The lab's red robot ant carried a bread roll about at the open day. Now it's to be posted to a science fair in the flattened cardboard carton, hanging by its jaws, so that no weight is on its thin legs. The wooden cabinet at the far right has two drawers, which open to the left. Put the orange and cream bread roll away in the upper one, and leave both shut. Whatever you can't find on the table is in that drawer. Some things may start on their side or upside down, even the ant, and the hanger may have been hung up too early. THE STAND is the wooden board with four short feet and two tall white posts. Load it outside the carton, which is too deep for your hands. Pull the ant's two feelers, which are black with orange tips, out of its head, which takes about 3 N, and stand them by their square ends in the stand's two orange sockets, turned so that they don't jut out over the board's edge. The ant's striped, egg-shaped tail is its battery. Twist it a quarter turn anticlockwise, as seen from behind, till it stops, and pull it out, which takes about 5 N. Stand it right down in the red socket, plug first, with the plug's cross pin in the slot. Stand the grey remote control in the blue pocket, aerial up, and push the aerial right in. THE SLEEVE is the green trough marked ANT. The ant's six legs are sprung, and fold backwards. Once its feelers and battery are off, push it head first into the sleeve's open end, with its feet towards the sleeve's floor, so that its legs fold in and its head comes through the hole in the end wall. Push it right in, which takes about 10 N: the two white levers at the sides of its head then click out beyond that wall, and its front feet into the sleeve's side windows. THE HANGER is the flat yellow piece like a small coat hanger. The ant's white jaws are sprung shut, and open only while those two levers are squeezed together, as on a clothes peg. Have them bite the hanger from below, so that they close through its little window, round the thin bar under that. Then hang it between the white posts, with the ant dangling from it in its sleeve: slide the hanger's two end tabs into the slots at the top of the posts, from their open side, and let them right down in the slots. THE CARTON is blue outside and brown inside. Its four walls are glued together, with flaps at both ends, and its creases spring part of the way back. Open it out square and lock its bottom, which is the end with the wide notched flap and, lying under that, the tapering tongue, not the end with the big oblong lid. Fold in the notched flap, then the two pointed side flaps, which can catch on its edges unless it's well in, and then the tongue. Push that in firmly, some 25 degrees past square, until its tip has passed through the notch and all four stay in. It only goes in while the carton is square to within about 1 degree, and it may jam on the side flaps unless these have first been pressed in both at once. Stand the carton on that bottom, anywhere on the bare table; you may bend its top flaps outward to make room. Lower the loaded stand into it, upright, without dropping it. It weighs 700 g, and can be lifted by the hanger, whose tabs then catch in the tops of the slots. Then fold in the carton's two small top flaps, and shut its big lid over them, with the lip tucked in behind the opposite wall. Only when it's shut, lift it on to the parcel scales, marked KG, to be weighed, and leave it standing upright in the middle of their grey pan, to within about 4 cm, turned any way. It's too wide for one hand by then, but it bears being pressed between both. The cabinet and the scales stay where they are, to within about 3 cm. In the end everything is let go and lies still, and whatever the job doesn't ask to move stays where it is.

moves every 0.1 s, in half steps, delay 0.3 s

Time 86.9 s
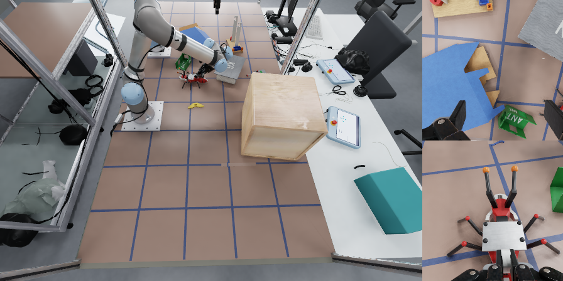C560 R478732523430571510513500599011 L514663603497600496515497401089

R500462500
R500460500
R500458500
R500454500
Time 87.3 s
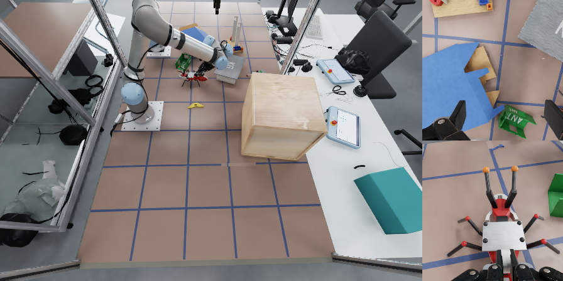C560 R478728523430571510513500599011 L514663603497600496515497401089

R500462500
R500474500
R500484500
R500492500
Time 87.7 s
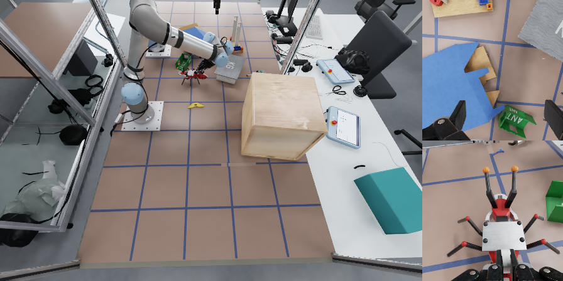C560 R478723523430571510513500599011 L514663603497600496515497401089

hold
hold
hold
hold
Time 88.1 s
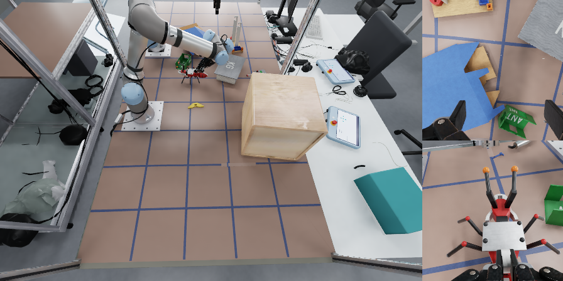C560 R478720523430571510513500599011 L514663603497600496515497401089

hold
R511496508499506498490
R540482528496522497490
R576460553495542494490
R607440573492560493490
R621432580493568494490
R608436571494560496490
R578454549496542497490
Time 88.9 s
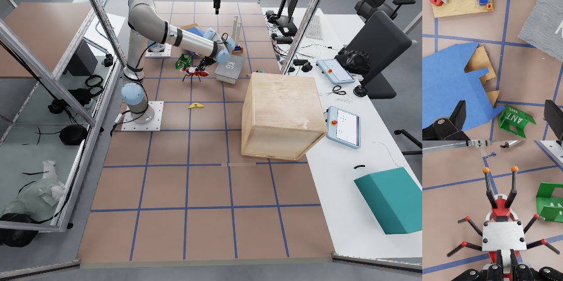C560 R482718526432572514521501598011 L514663603497600496515497401089

R549472530499526498490
R527486516500514500490
R514494507500506500490
R508500503
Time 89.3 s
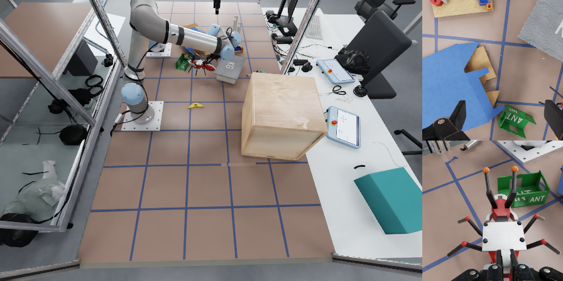C560 R495710535439574528544502590011 L514663603497600496515497401089

R504502500
hold
hold
hold
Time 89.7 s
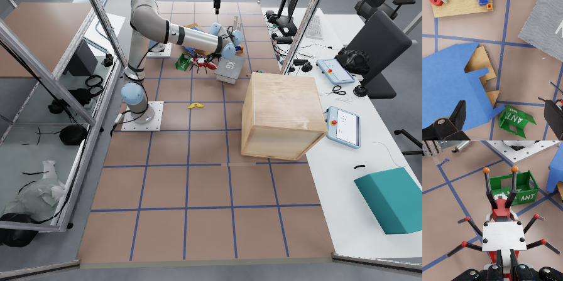C560 R497709536440574531548502588011 L514663603497600496515497401089

R510498507500506500490
R538492524500518500490
R580484549498536501490
R624472572498554501490
R660460591500568504490
R680450601502576508490
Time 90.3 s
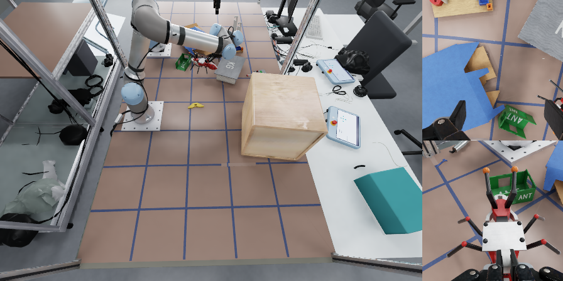C560 R499709537441574532550503586011 L514663603497600496515497401089

R684444599505576511490
R665444588508568512490
R629452568507554510490
R587466545505536506490
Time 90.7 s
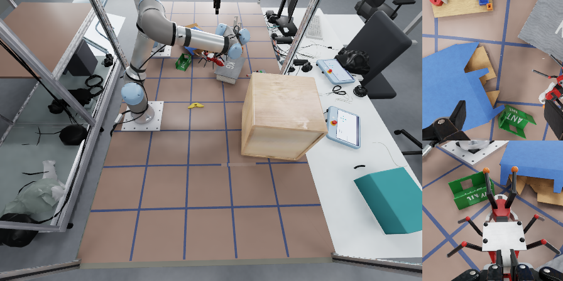C560 R516705547450573546571504570011 L514663603497600496515497401089

R550478527504520505490
R526488514501510502490
R512494507
R506496504
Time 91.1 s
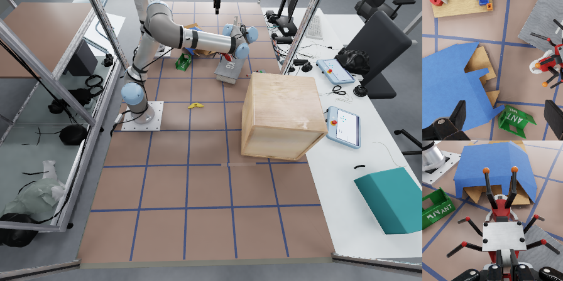C560 R533699556460570559585506552011 L514663603497600496515497401089

hold
hold
hold
hold
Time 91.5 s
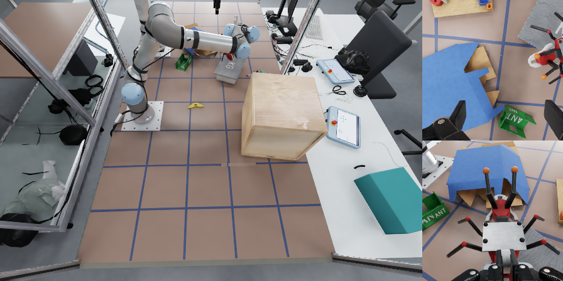C560 R535698557461570560587506549011 L514663603497600496515497401089

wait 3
L501502497502504499500
L505510487504518498500
L511520471507538497500
L517534452511560495500
L523546432516582492500
L526556415520600491500
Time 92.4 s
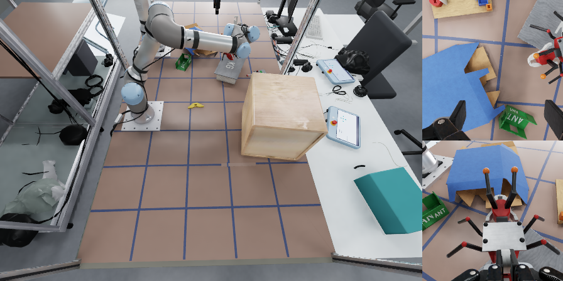C560 R535698557461570560587506549011 L514663603497600497512497401089

L526562400523614492500
L523564390524622491500
L521564384527622492500
L515560385528618494500
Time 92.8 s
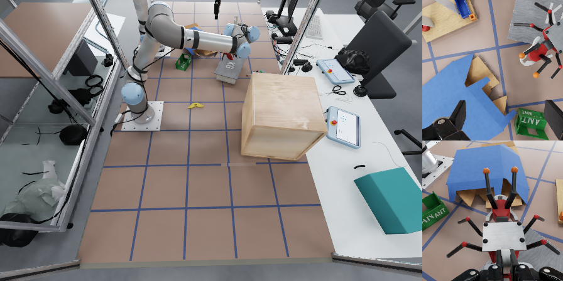C560 R535698557461570560587506549011 L516668595500600503482503402089

L510554394526606494500
L506544409522590496500
L503534430516568497500
L500522453511544499500
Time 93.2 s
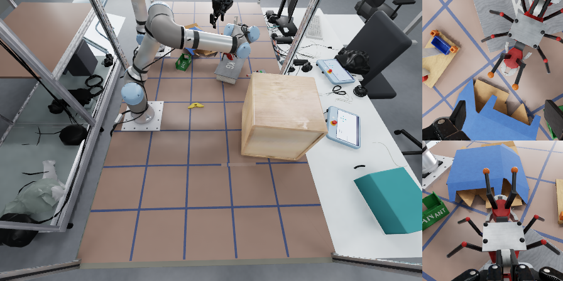C560 R535698557461570560587506549011 L519675582508599512437514424089

L501514473506526499500
L500508487504514500500
L499504494502506499500
L501504497
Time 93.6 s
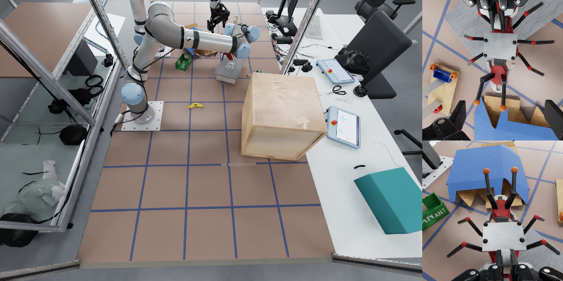C560 R535698557461570560587506549011 L520679573514598516417520448089

L499502498
hold
hold
hold
